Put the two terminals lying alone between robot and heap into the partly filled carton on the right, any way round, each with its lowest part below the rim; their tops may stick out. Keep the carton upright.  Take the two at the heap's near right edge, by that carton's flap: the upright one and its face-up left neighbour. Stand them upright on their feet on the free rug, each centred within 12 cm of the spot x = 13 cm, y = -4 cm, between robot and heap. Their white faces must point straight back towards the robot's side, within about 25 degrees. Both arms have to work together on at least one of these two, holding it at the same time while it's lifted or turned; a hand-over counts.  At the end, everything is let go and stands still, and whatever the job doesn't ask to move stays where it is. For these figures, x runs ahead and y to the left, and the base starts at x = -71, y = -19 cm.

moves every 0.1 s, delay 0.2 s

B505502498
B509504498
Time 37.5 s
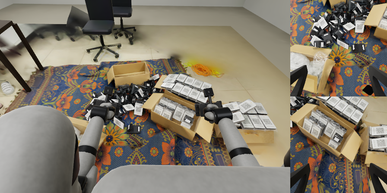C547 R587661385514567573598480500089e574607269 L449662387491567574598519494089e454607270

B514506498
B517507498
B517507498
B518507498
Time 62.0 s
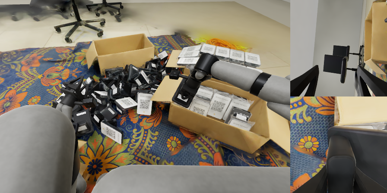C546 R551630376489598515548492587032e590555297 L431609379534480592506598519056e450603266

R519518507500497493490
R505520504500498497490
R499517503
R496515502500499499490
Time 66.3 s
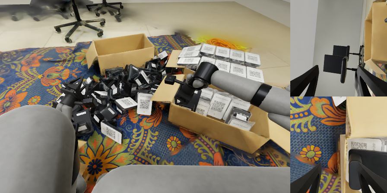C546 R540634371478595524546489588055e593562292 L431609379534480592506598519056e450603266

R466509484503500512500
R479507488501500507500
R479508488501500507500
R471507489503501509500
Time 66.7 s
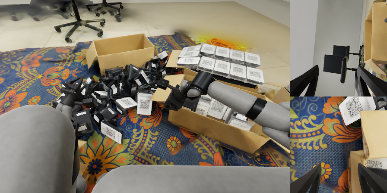C546 R527637365464589528547492588055e593572288 L431609379534480592506598519056e450603266

R462510484503501511500
R462514481501501511500
R465515481501501510500
R467514483502501509500
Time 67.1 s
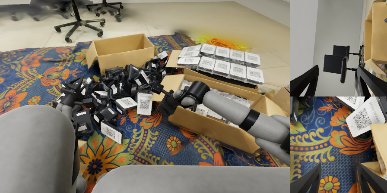C546 R515640362454582534549492587055e590580284 L431609379534480592506598519056e450603266

R467516483502501508500
R467519482501502508500
R468521480501502507500
R472525480500503505500
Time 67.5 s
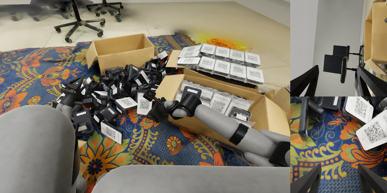C546 R502644357445574538552495585055e585588279 L431609379534480592506598519056e450603266

R472526480500503505500
R471525481500503506500
R481516486499501504500
R482516486499501503500
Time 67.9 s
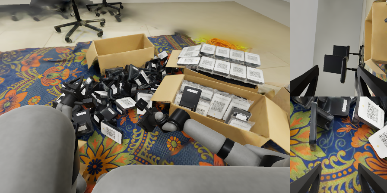C546 R492653352442569542556497583055e579596274 L431609379534480592506598519056e450603266

R478518487501503504500
R474522483500503505500
R480518483499501503500
R485513488500501503500
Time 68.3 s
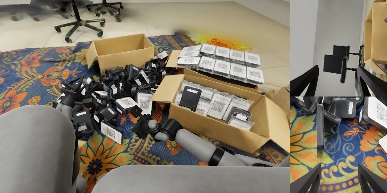C546 R484660347439566545559499581055e573600271 L431609379534480592506598519056e450603266

R486510492501502503500
R486512490499502502500
R488511490499501502500
R489507493
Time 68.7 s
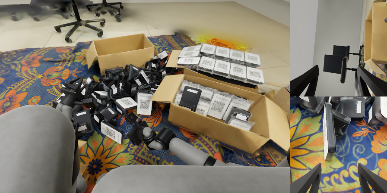C546 R480665344439564546561501580055e568603268 L430609379534480592506598519056e450603266

R491507493500501502500
R492506493
R493507493
R493506494500501501500
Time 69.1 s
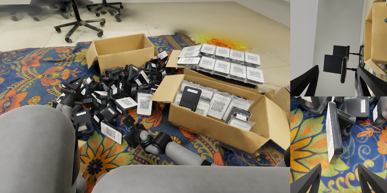C546 R477667343437562547561502579055e566604267 L430609379534480592506598519056e450603266

R492505494
R495504494
R497503496
R498501497
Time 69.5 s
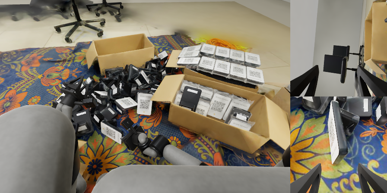C546 R475669342437562548562502578055e564605266 L430609379534480592506598519056e450603266

R498501497
R498501497
R498501497
R498501496
R498501497
R500502499
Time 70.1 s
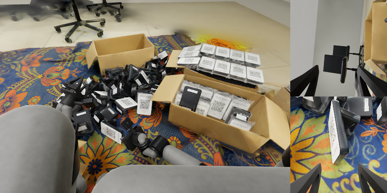C546 R475669341437562548562502578055e563605266 L430609379534480592506598519056e450603266

hold
hold
R494509511495497504500
R490516520490495508500
R493513525491496507500
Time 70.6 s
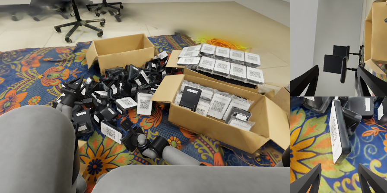C546 R474670341436562546561504579055e562605266 L430609379534480592506598519056e450603266

R489505521497498505500
R484506511499499503500
R486509505
R491507506
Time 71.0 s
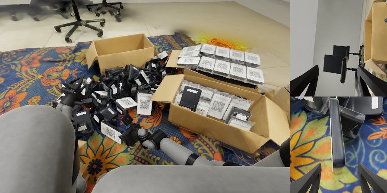C546 R470676348430561537556516581055e555603273 L430609379534480592506598519056e450603266

R493505506499500501500
R494504506
R496503506
R495502506
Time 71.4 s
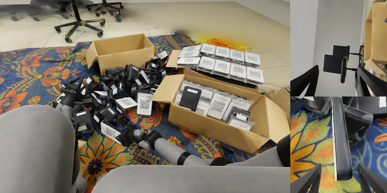C546 R466679349429561536556518581055e549602276 L430609379534480592506598519056e450603266

R495504505500499501500
R496503505
R498500504
R500499503
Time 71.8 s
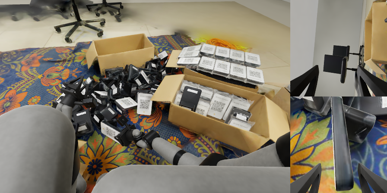C546 R464681350429561535556518581055e546600278 L430609379534480592506598519056e450603266

R501500503
R501500503
R502500503
R501500502
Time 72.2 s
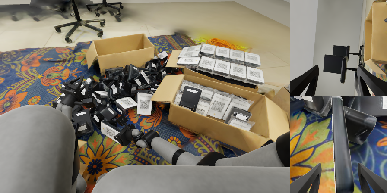C546 R463681350428560535555518581055e545600279 L430609379534480592506598519056e450603266

hold
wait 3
R499501498500500500491 L500501499499502501500
R498501496500500500491 L501501499498504501500
R497501494500500500482 L501501499498504501500
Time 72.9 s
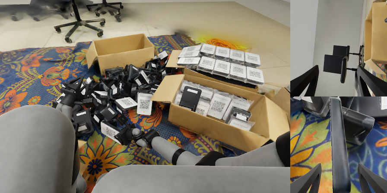C546 R464680351428560535555518581053e545600279 L431609379534480592506598519056e449603266

R497502492499500500482 L501501499498504501500
R496501492499500500482 L501502498497505501500
R499503493499500499482 L501503498497505501500
R500499493499500499484 L501501499497505501500
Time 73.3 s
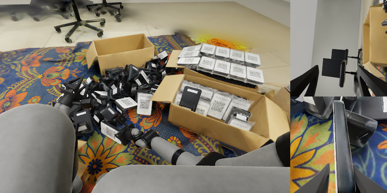C546 R462679350428559535555518582027e545600278 L431609378539483590506598516056e447602267

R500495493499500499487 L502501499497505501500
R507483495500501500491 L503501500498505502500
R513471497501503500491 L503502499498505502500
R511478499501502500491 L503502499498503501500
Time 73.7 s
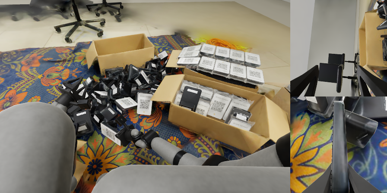C546 R463678348428561534555519581019e547601276 L430609378545487588505599512056e444600267

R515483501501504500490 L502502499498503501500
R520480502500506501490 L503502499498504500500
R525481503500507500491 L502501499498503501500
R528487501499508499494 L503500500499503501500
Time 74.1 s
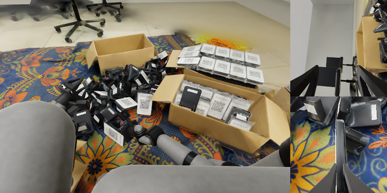C546 R469664351430558541560518578006e557603272 L430610377549490587504600509056e442599268

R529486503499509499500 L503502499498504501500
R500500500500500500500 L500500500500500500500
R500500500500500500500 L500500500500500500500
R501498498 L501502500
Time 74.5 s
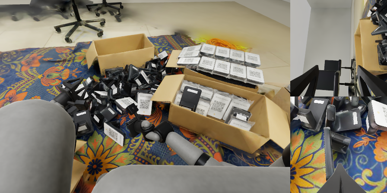C546 R477658353433558547566517573000e563604269 L431610377551492585503600508056e440597269

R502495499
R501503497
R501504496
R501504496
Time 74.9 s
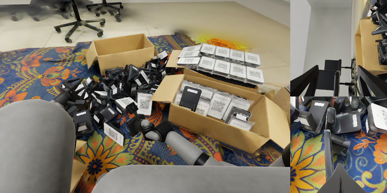C546 R476657353433557548566517573000e563604269 L431610377551491585503600508056e440597269

R501516488498499499540
R501529481497498498540
R500527480498497498540
R497529478498497499526
R495528481498497500513
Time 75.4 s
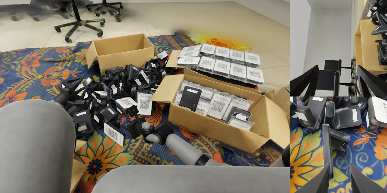C546 R477663350434559546566518573036e563604268 L431610377551491585503600508056e440597269

R496523484498497499505
R488516493
R482513501
R482510503
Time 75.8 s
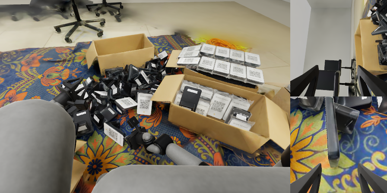C546 R477674343434562542565518574054e562605266 L431610377551491585503600508056e440597269

R486506506
R489505507
R489503506
R491501507
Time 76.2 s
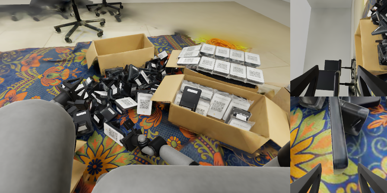C546 R472679344433562542564518575054e555605268 L431610377551491585503600508056e440597269

R492501506
R492502506
R492502505
R493500505
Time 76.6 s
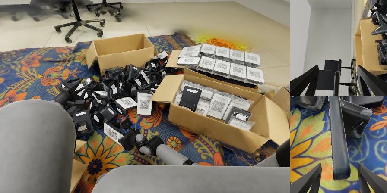C546 R470681345433562542564518575054e551605270 L431610377551491585503600508056e440597269

R495498504
R497498503
R498498502
R498498502
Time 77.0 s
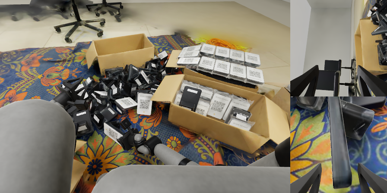C546 R468682346433562542564518575054e549604272 L431610377551491585503600508056e440597269

R498499502
R498499502
R498499501
hold
hold
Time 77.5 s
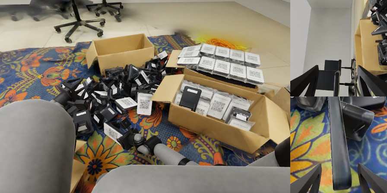C546 R468682347433561542564518575054e549604272 L431610377551491585503600508056e440597269

hold
R498500499499500500460 L501501499
R497500497499500500460 L501501499499501500500
R496500495500500500460
R497502493499500500480 L500501499499501501500
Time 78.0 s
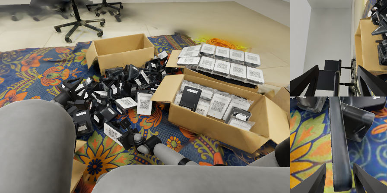C546 R467682347433561542564518575031e549604272 L431610377552491585504600508056e440597269

R498502493499500499481
R497501493500500499481 L500501499499502501500
R496496493500500500481
R497492495 L501501500499502501500
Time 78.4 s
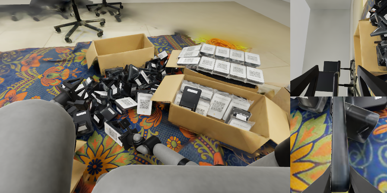C546 R466681346433561542564518575019e549604271 L431610376553493584503600506056e440597269

R505481496 L502502499
R513470498500502500490 L501502499499502500500
R511477499
R515483501501504500490
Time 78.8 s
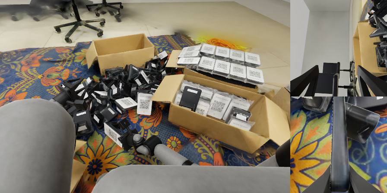C546 R469674344433562542564519574019e554605268 L431610376555494584503600506056e439596269

R521481502501506500490 L501501500500502500500
R522478505501506500490 L501502499
R523480506501507500490
R525478509501509501490 L500501499499501501500
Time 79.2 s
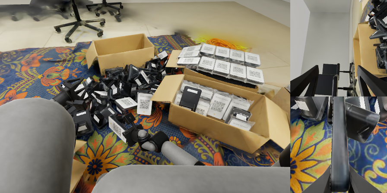C546 R475667346436561547568518571019e560606265 L432610376556493583503600506056e438596270

R528478511501509501490
R528479510501509500490
R528479510501509500490 L500501500499501500500
R528479510501509500490e504505484
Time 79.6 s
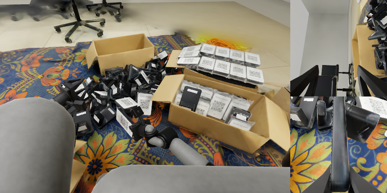C546 R484658350441559555576518563019e566606261 L432610376557495582503600505056e438595270

R518487506501506500490e498506485
R517486506501506501490 L501502499499501501500
R518481506500507502490 L501502499
R526475512502509501490 L501502499499502500500
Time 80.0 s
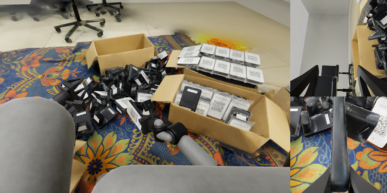C546 R495651354448559562583516554019e568607257 L432610376557495582502600504056e438595270

R520483510502507500490e494505489
R517485506501506500490e489507487
R519484504500507501490
R524476511502509502490
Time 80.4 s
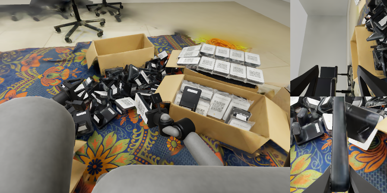C546 R504643358455557568588515546019e568608254 L432611376558496581502600503056e437594271

R518479511502507501490
R515482508501506501490e486505494
R519480508501507502490e482506493
R527473513503510502490
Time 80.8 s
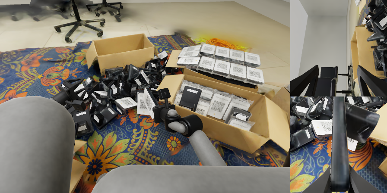C546 R512637361461557573592515537019e566610251 L432610376559496581502600503056e437594271

R516481509502506501490
R515482508501506501490
R523480509501508501490e484503501
R530472513503510501490e481503502
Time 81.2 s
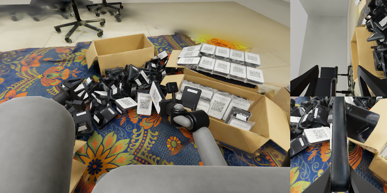C546 R520630364468556577595516528019e560611250 L432610376559496581502600503056e437594271

R515480508502506502490
R515485506500505501490
R525484507499508500490
R533477510501510500490
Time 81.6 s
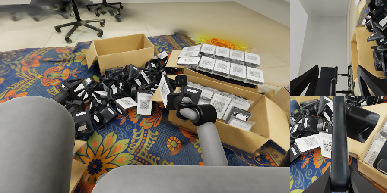C546 R529624368476554580597516518019e556612251 L432610376559496581502600503056e437594271

R531476509501510500490e484499512
R532481506498509499490e483499513
R533483506498509500490
R534484505498510499490
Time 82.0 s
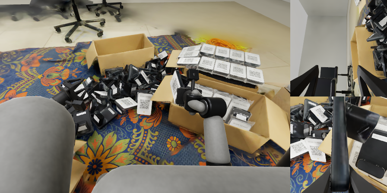C546 R544618370489558581599514503019e551611255 L432610376559496581502600503056e437594271

R534486503497510498490
R536488502496510498490
R523490502498506499490
R522490502498506499490
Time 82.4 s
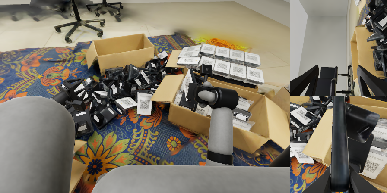C546 R558615371501563578599512489019e549610261 L432610376559496581502600503056e437594271

R528493500495507498490
R539492500494510497490
R524493501497506498490e496495514
R521494502497506499490e496495514
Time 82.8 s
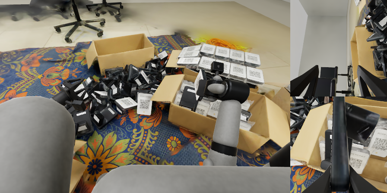C546 R568613371509567573597510480019e549608266 L432610376559496581502600503056e437594271

R526497500495507500490
R535495501494509498490
R533502501492508498490
R531509501490507500490
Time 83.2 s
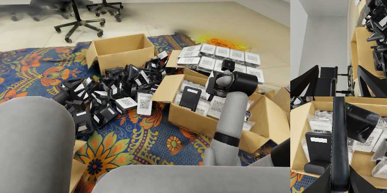C546 R582612371519573566594505467019e550605273 L432610376559496581502600503056e437594271

R523508500493505500490
R518514500492504501490
R517521501489503502490
R515517501491503501490
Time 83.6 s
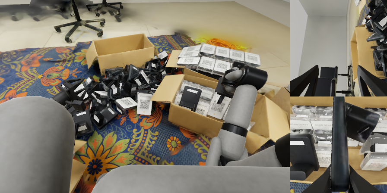C546 R591617370523580556591503459019e554602278 L432610376559496581502600503056e437594271

R511520500493501501490
R506525502493500502490
R507523501493501502490
R507521500494501501490
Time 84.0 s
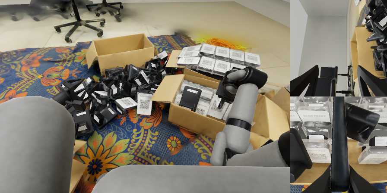C546 R595627370520587544590501457019e558600282 L432610376559496581502600503056e437594271

R505517503497500501490
R505515504498500501490e497496507
R506513501497501500490e494496507
R501505502
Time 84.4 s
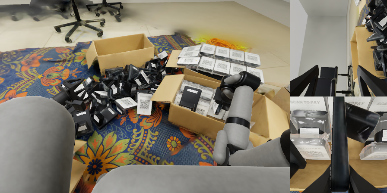C546 R596638370517592536590500456019e559598284 L432610376559496581502600503056e437594271

R498502505
R500504504
R501506503
R501506501
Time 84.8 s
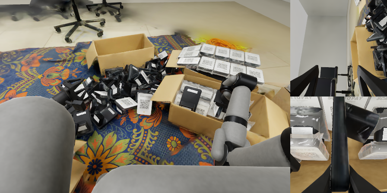C546 R598642370517592534589500455019e558597285 L432610376559496581502600503056e437594271

R501507501e494500501
R501507500e493500502
R497505502
R499502502
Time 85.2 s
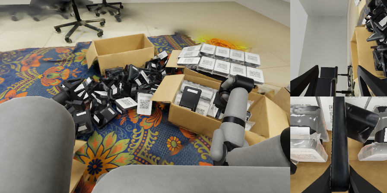C546 R598645370518593533589499455019e557597285 L432610376559496581502600503056e437594271

hold
hold
R501499501
R501499501
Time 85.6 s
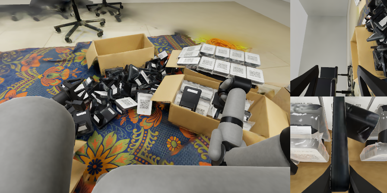C546 R597646370517593534590500456019e556597285 L432610376559496581502600503056e437594271

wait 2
R501499501500500500524 L500501500500500500506
R501499501500500500524 L500500500500500500506
R501500500500500500520
R500503498
R500503498
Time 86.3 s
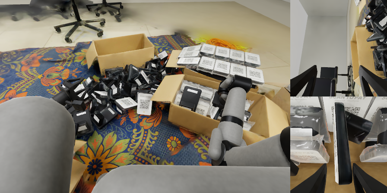C546 R597645371517592534590500456040e556597285 L432610376559496581502600503061e437594271

R500502499
R500502499
R500489500507500497500
R500476500514500494500
R494477501515496493500
R489485501514493495500
